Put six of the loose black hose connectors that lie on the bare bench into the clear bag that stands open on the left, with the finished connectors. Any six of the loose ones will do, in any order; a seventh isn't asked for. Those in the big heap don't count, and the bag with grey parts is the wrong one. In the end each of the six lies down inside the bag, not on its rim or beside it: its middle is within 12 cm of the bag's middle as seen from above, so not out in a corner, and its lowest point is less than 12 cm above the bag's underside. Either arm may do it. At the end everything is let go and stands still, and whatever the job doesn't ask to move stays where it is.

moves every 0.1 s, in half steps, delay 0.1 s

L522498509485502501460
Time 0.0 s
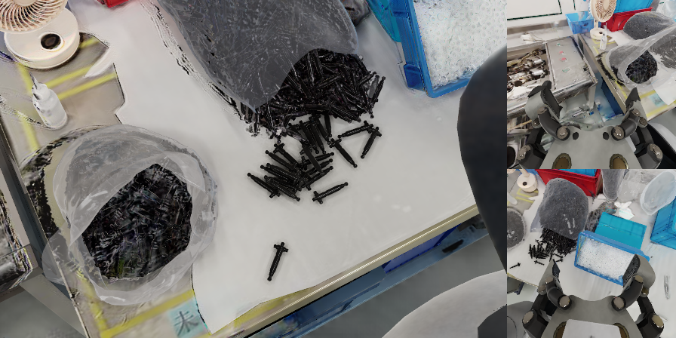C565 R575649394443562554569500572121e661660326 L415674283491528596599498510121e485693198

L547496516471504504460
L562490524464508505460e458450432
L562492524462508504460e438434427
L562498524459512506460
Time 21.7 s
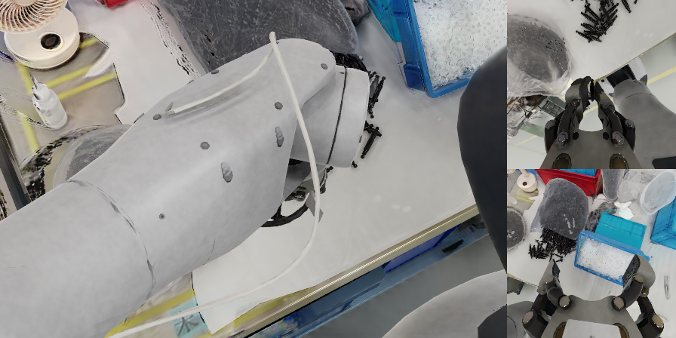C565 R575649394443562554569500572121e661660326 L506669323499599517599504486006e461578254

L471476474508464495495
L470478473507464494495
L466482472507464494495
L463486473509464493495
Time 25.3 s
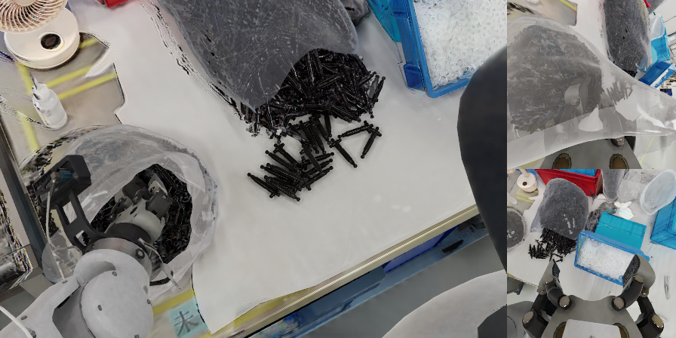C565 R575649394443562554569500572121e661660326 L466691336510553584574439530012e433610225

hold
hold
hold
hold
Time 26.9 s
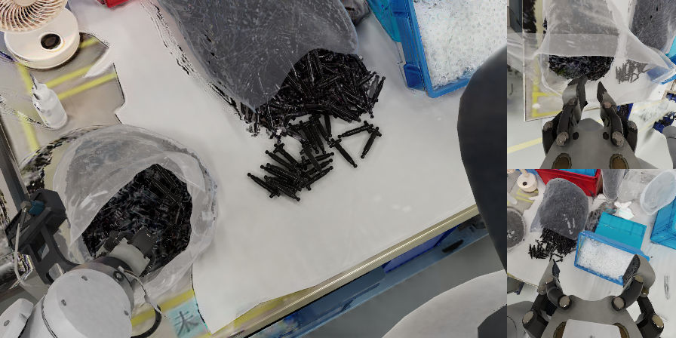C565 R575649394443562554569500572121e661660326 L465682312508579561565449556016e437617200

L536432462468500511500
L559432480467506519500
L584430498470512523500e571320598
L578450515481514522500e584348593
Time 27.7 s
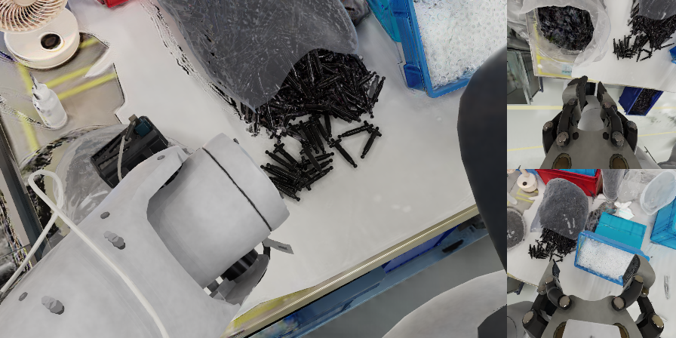C565 R575649394443562554569500572121e661660326 L490663311495595532577483562016e457574226

L551508539493508512500
L550516543496508509500
L550522543497508507500e584476565
L548528542495504507500e594478562
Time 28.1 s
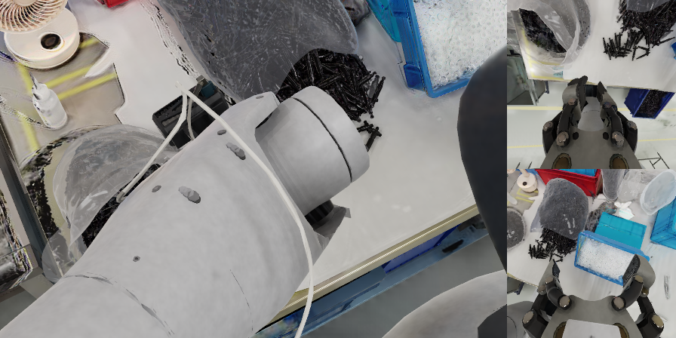C565 R575649394443562554569500572121e661660326 L501664320491595530581490558016e472566240

L540530541496502509500
L541534544498502506500
L544538541499502504500
L542540540499500504500e573512556
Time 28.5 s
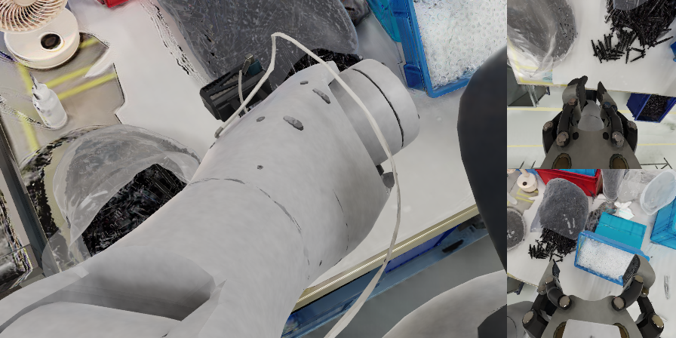C565 R575649394443562554569500572121e661660326 L509670329487595529582494557016e487564253

L541542539499500504500e579514552
L533542541500500506500
L536544540498500506500
L539546539
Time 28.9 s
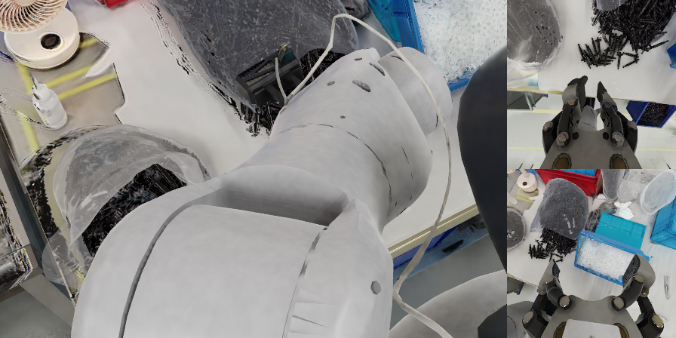C565 R575649394443562554569500572121e661660326 L516677337485595529582496557016e498567263

L539546539499500502500
L538546536501498503500
L538548536
L536550535499500504500e509556555
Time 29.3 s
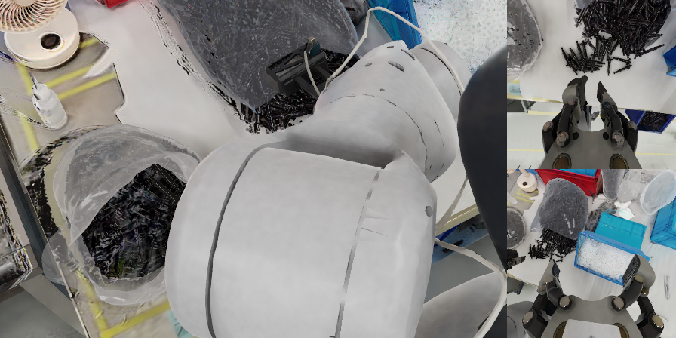C565 R575649394443562554569500572121e661660326 L525687346483594529582497557016e506576274

L533550532e501558554
L528536515
L522532511
L518532515
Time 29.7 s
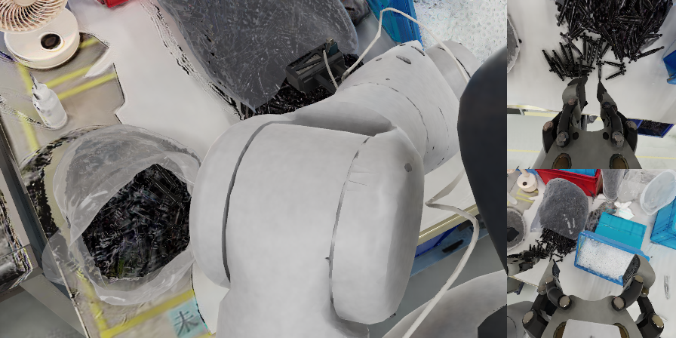C565 R575649394443562554569500572121e661660326 L530695352481594529582499557016e507585283

L515534512e495540528
L510524508e487534523
L512522502
L508518501500498500500
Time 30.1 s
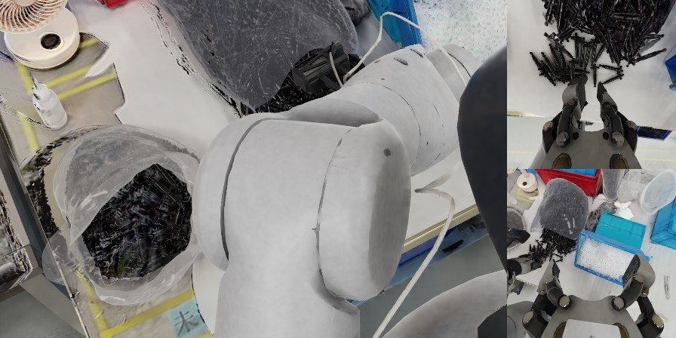C565 R575649394443562554569500572121e661660326 L532700355481594529582499558016e507591287

L506518500
L506518500e489522513
L504516501e483524515
L507516498
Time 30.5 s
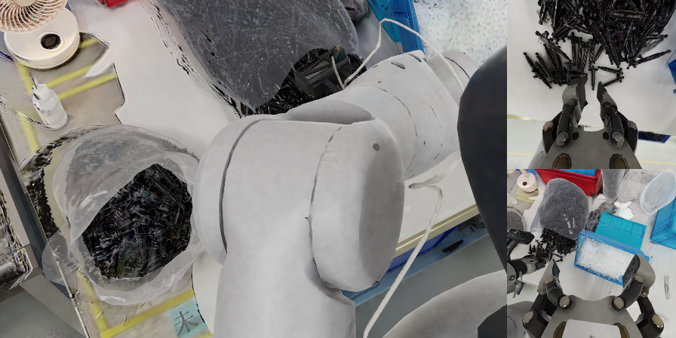C565 R575649394443562554569500572121e661660326 L533703355480593529581500558016e507594288

L506514500
L504510500
L503504499
hold
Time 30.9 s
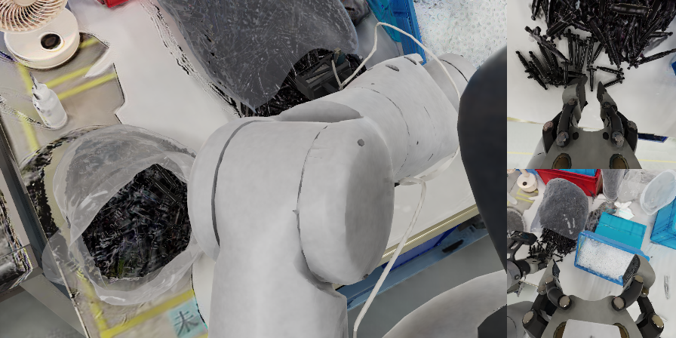C565 R575649394443562554569500572121e661660326 L533705355481594529581499558016e506596290

Le494506504
Le494506504
L503502497
hold
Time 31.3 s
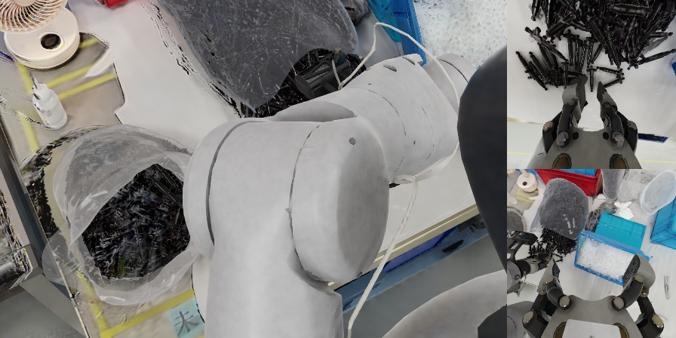C565 R575649394443562554569500572121e661660326 L533706356480594529581499558016e505597290

hold
L501508496
L500516496
L500522496497502501500
L500524494
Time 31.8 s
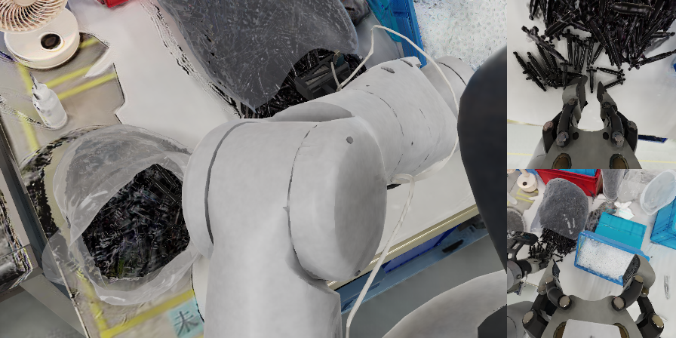C565 R575649394443562554569500572121e661660326 L533707356480594529581499558016e505598291

L501522496e490520509
L501522498e486522509
L503516497
L503508497
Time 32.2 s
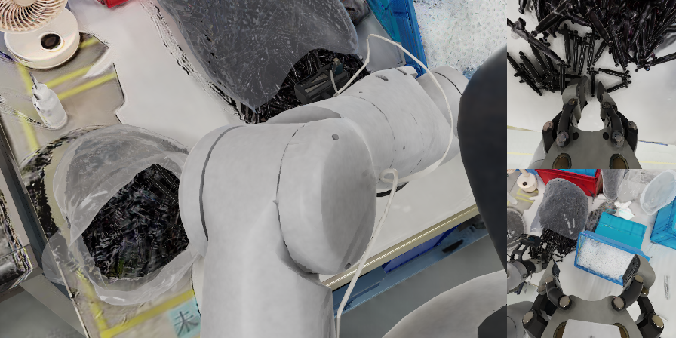C565 R575649394443562554569500572121e661660326 L533711355480594528582500557016e504601292

L501502498500500500484
L501502498500500500484
L501502496500500500494
L501502496498500499495
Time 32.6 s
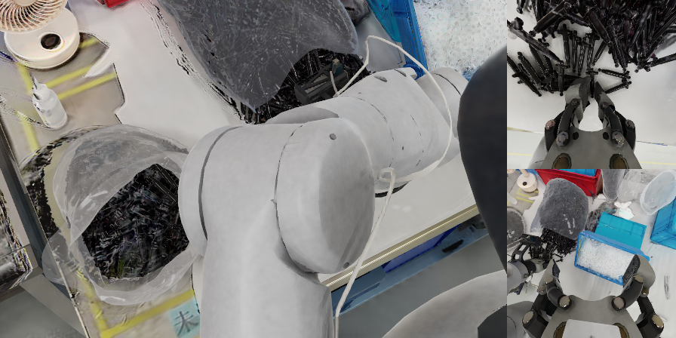C565 R575649394443562554569500572121e661660326 L533712355480594529582500558006e503602293

L501502496498500499495
L501502496498500499495
L500476496
L497450492
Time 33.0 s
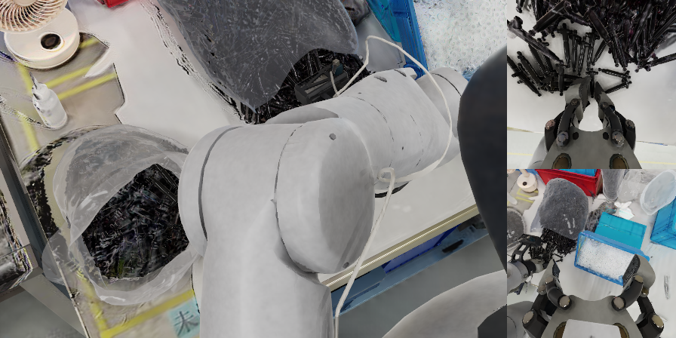C565 R575649394443562554569500572121e661660326 L533711355480594528582500558006e503600292

L482416480
L471400465
L457400451501502498495
L451408443499504497495
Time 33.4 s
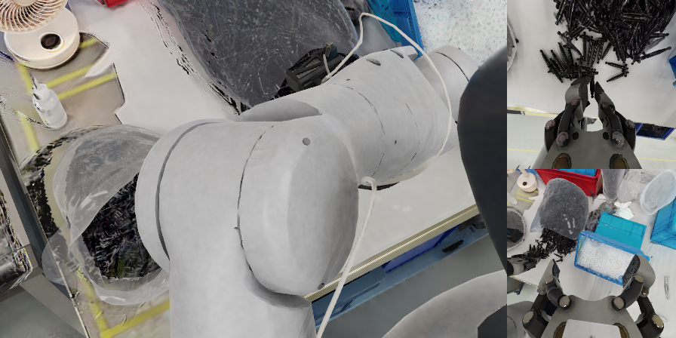C565 R575649394443562554569500572121e661660326 L528695350481594528582500558006e498589286

L470448462e491440447
L492482488e516468474
L496500494
L500502496
